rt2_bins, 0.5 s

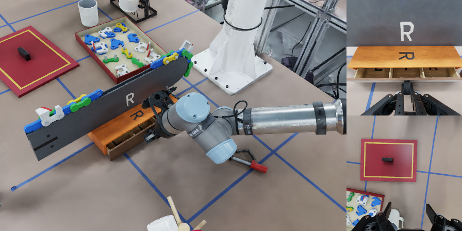R 493 -667 220, 0 -2 -100, 9 -100 2, 88. L 497 108 34, 0 -49 -87, -100 0 0, 17. Camera 936 621 904, -47 -46 -75, -75 66 7

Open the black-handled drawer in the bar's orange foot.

0 128 128 128 128 128 128 0 128 151 128 128 128 128 255
